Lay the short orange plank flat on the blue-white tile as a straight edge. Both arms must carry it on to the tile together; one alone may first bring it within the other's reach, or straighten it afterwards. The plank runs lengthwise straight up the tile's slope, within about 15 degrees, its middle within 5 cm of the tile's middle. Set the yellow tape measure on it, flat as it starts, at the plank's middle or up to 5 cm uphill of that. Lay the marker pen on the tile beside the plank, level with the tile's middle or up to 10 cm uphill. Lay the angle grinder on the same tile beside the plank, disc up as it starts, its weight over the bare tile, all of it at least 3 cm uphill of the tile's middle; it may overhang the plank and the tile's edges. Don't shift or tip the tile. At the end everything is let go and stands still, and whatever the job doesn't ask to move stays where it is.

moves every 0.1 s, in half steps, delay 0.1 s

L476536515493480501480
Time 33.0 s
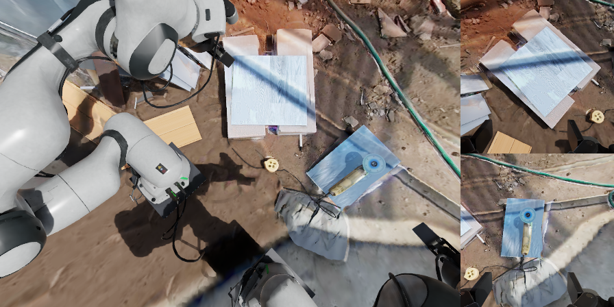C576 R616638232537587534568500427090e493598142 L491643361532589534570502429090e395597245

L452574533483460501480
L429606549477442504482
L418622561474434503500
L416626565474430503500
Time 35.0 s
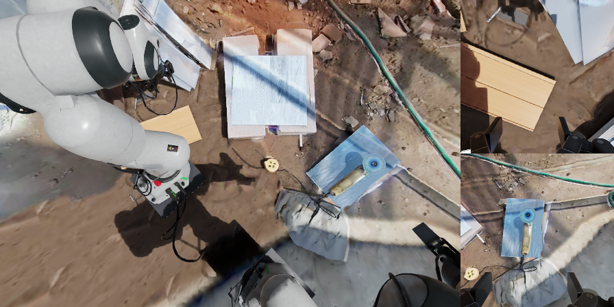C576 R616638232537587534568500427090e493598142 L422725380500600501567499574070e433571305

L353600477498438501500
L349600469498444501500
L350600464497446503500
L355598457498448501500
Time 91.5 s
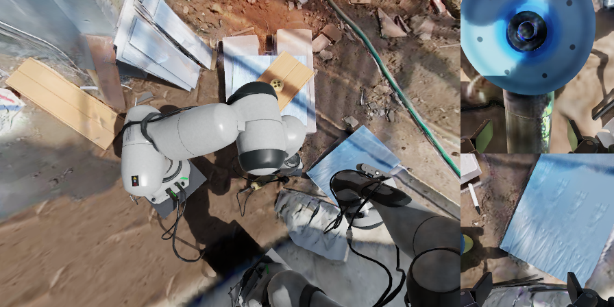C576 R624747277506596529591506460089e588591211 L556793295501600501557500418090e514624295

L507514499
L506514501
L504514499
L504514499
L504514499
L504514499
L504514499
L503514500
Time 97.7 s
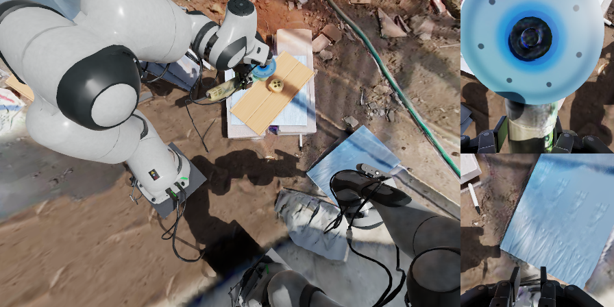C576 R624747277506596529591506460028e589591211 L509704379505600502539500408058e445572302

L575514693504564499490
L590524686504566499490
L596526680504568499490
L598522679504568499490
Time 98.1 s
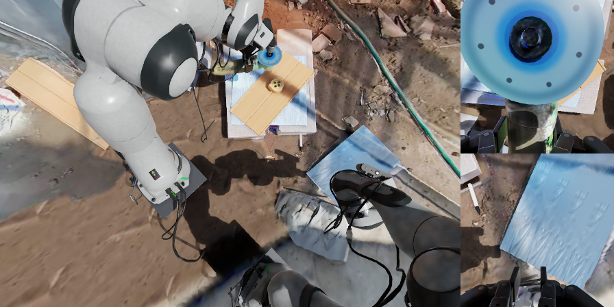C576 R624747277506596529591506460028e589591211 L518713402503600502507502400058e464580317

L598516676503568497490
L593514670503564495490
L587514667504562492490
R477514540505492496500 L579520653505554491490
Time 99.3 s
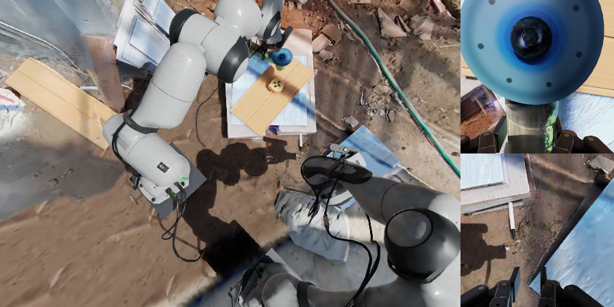C576 R603759310504591541599503484028e591609230 L544752442507600503444506417058e485627351

R451570616512476493500 L526502569510512487490
R467586595509484495500 L520486561508508488490
R479600580506488498500 L515474555509506489490
R491606567503494497500 L510470549508504491490
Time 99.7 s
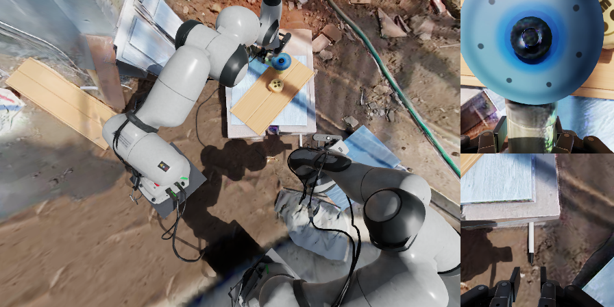C576 R596768323502589546600501494028e590620239 L545762444509600503442508419058e485636354

R498608559 L506472542506504492490
R503576544 L503476534505504493490
R503542531 L501480533503502495490
R504512520 L500484528503502495490
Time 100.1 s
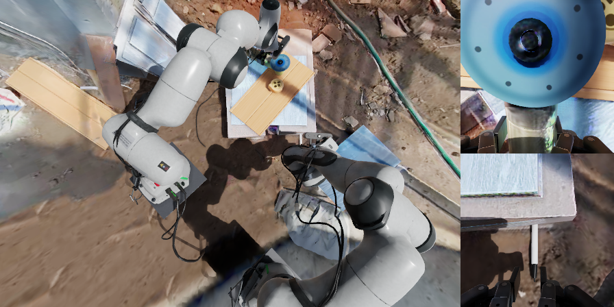C576 R594784330502589546600500495028e589635246 L545765444509600503441508419058e485639355

R506494513 L498492525502502496490
R505486509 L498492525502502496490
R504486507 L498492525502502496490
R501488504 L498492525502502496490
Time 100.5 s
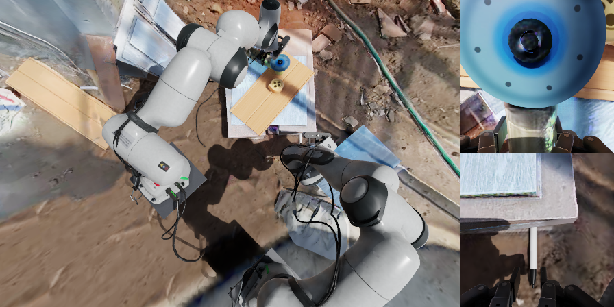C576 R594784331503589546600500494028e589638247 L545765444509600503441508419058e485639355

R500488503 L498492525502502496490
R500488503 L498492525503502495490
R500490503 L498492525503502495490
R500490503 L496492524505502496490
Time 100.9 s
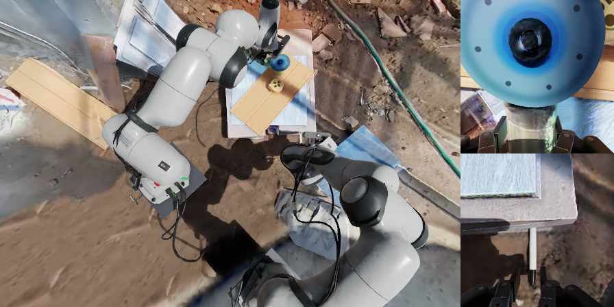C576 R595784331503589546600500494028e589638247 L545765444510600502441507419058e485640355

R500488503 L496492524505502496490
R500490503 L496492524506502498490
R500488503 L496492524506502498490
R500490503 L496492524506502498490
R500490503 L496492524506502498490
R500488503 L496492524506502498490
R500488503 L496492524506502498490
R500490503 L496492524506502498490
R500490503 L496492524506502498490
R500490503 L496492524506502498490
R500490503 L496492524506502498490
R500490503 L496492524506502498490
R500490503 L496492524506502498490
R500490500 L496492524506502498490
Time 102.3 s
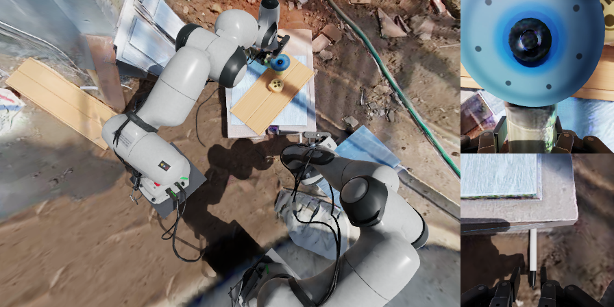C576 R594784332503588547600500495028e589638247 L545765444510599502441507419058e484640355

R499492498 L496492524506502498490
R500492497 L496492524506502498490
R500492497 L496492524506502498490
R500492497 L496492524506502498490
R501504507 L499496514506502498532
R501518520 L501498502506502498532
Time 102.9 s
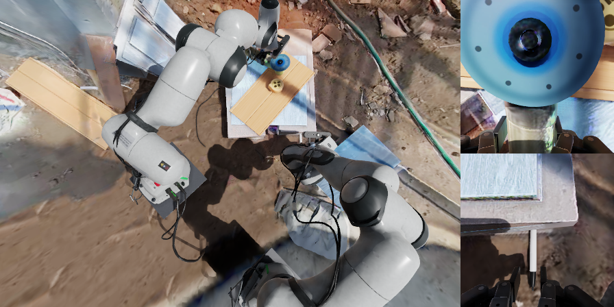C576 R595784332503588547600500495028e588638247 L545765444510599502441507419058e484640355

R500530528 L500498503506502498532
R500544537 L499500498504502499524
R498554538 L491466492500502500511
R497558537 L488428492
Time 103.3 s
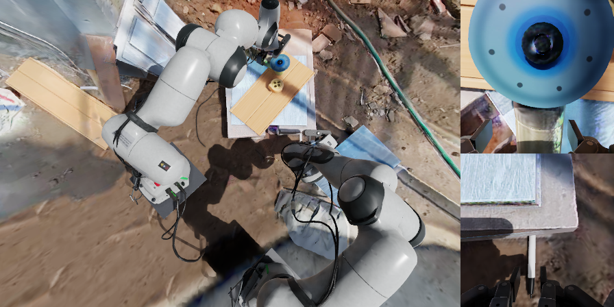C576 R595786336502588547600500496028e587641248 L547764446512599505442511420090e484638355

R499558533 L484390490
R499554530 L477366482
R501548526 L457350471495502504500
R501540523 L440346462495502507500
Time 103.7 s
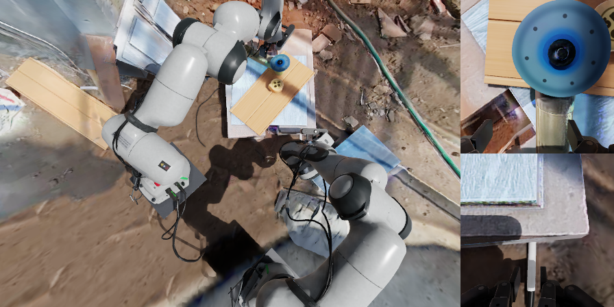C576 R595792339502588547600499497028e586647250 L550750449514599507442514420090e483632354

R500534518 L420342455494502508500
R498532517 L406340450494502508500
R497524513 L416390450494502508500
R498520510 L432440453495502507500
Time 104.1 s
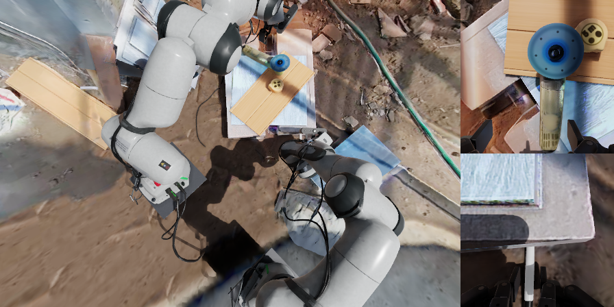C576 R595796341502588547600499496028e585651251 L544723449514599506442514420090e478615350

R495516507 L450488456495502507500
R495512504 L462516461495504507500
R495512504 L469522466496504508500
R495512504 L473516473498504507500
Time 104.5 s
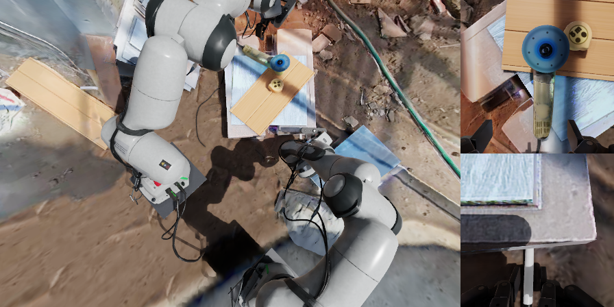C576 R596796341502588547600499496028e584652251 L541720446514599505442512419090e476608347

R495512504 L475510476
R494512502 L475508479
R494512502 L475508479
R494510502 L475508479
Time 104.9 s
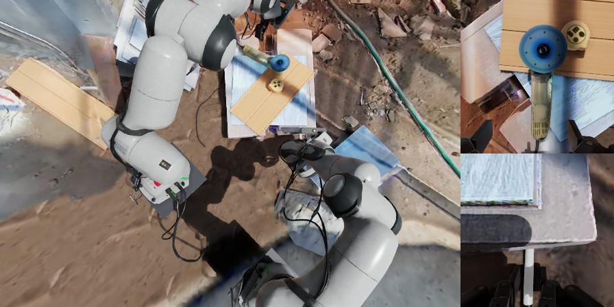C576 R595797342502588547600499497028e584652251 L541720446513599505442512420090e476608347

R497510503 L475508479
R497508503 L478506480
R497508503 L480504483
R497508503 L486502486
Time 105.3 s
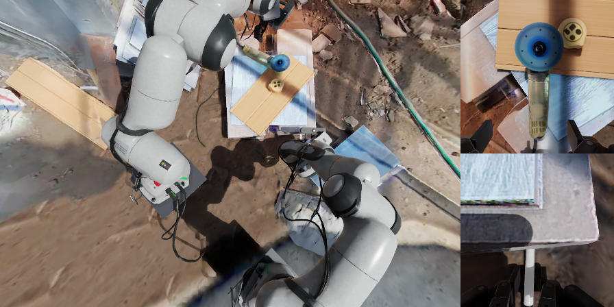C576 R595797342502588547600499497028e584653251 L539721444511599504441510420090e476607347

R497508503 L491500492
R497508503 L495500497
R497506503
R498504501 L501502504
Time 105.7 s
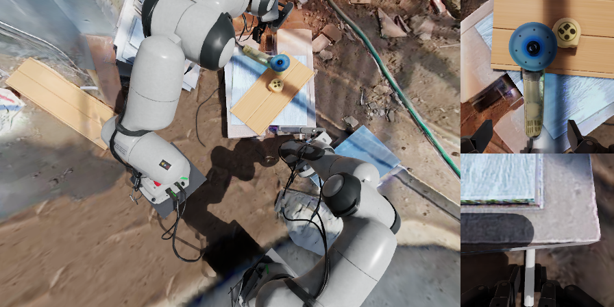C576 R595797342502588547600500497028e584653251 L537721443511599504440510420090e475606346

L501504504
L502504506
L502504506
L502502506
L502502506
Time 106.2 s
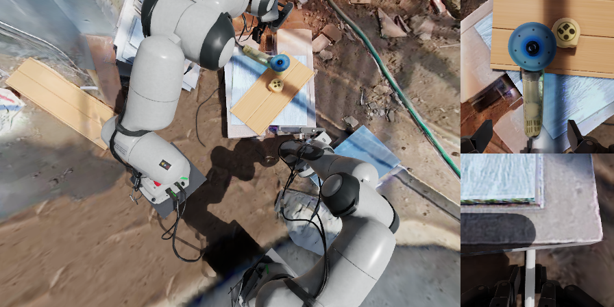C576 R595798342502588547600500496028e584653251 L537721442511599504440510420090e475606346

L502502506
L502502506
R499500498500500500472 L502502506
R499500498500500500472 L502502506
